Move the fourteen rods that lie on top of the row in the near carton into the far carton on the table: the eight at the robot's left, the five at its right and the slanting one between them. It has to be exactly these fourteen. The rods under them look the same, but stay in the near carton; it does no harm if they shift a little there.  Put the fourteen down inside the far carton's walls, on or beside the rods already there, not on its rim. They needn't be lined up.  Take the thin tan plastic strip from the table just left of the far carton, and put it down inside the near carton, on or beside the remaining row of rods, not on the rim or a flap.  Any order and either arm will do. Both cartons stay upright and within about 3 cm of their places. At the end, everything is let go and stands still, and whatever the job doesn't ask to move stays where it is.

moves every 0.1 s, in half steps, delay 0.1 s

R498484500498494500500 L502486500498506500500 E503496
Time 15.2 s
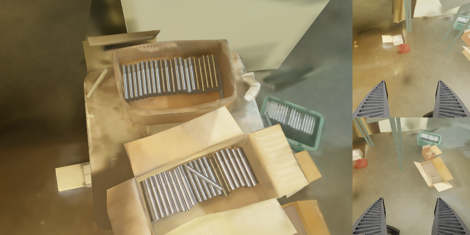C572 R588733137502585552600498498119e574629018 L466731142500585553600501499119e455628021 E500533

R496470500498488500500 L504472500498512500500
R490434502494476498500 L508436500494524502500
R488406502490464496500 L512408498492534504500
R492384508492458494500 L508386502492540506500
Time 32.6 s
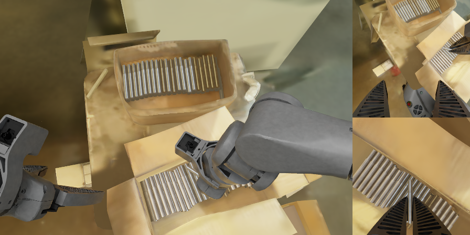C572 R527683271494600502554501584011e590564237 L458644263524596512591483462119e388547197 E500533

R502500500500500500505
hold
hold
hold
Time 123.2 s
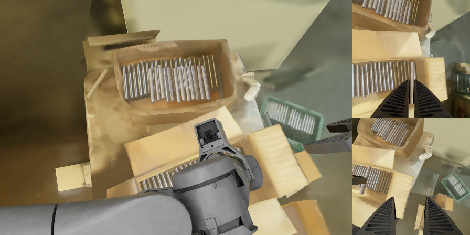C572 R584647288470595511579518559071e627555206 L536656279528592527591466524010e436551231 E500533

L400488614516508522500e500440500
L400494616514508522500e510444499
L406484617514508520500
L408488615516508520500
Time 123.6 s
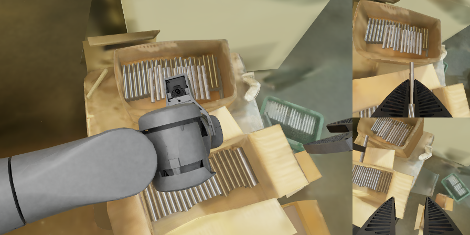C572 R584647288470595511579518559071e627555206 L515655301515593535596478516010e436542231 E500533

L406494611514508520500
L406496609514508520500
L406498609514508522500
L431530585510506517500e550510507
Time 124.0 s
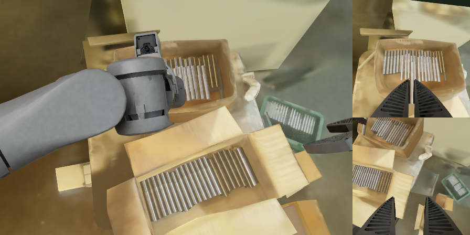C572 R584647288470595511579518559071e627555206 L495656324504590543599492509010e441542231 E500533

L454560562507504511500e554532507
L483582530504504504500
L499596508
L506578499
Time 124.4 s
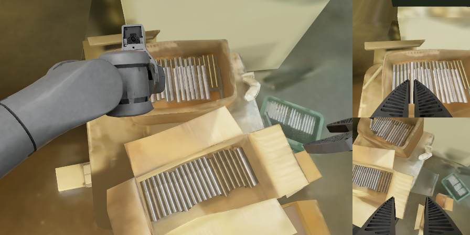C572 R584647288470595511579518559071e627555206 L488670333501588547600496506010e449548232 E500533

L504554496
L504526498498500500514
L502510498498500500509
L504502498
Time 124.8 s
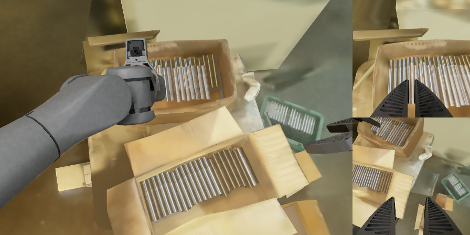C572 R584647288470595511579518559072e627555206 L488677333500589546600496507019e454554232 E500533

L504500496
L504500498
hold
hold
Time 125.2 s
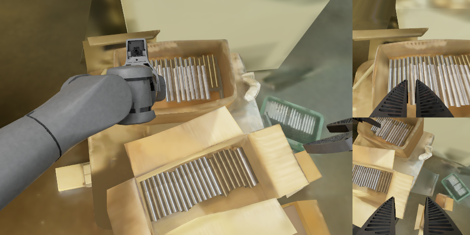C572 R584647288470595511579518559072e627555206 L488677333500589546600496507019e452553232 E500533

hold
L501488492498500498500
L501476486498498496500
L499442474495494491500
L500418464491492485500
L526422444492492481500
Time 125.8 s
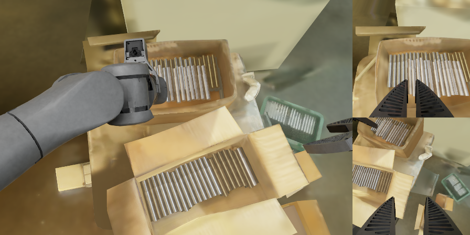C572 R584647288470595511579518559072e627555206 L491669325506591541599490509019e444548232 E500533

L554438423490490479500
L579468412488490479500
L587488414488490481500
L596500409488492481500
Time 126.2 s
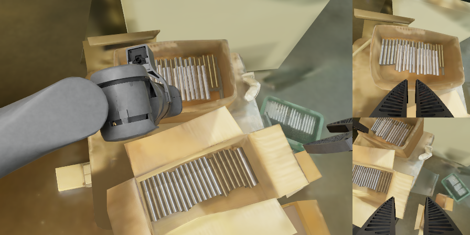C572 R584647288470595511579518559072e627555206 L506660309517592534596476517019e434543230 E500533

L598504407488492481500
L598504407486492480500
L598504405486492480500
L600506406488492481500e504546500
